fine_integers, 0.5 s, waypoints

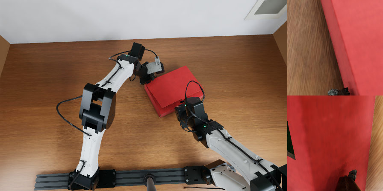R 284 -147 51, 57 22 -80, -74 -29 -61, 0. L 462 -49 44, 4 -64 -76, -99 -11 5, 0. Camera 68 20 797, 37 -1 -93, -4 -100 -1
28403,-14707,5120,-21175,14457,-4937,0,46151,-4932,4429,19289,-16901,6559,0

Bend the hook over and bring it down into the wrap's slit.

28839,-14614,5436,-21005,14500,-4992,0,45778,-5939,5362,18786,-17052,6879,0
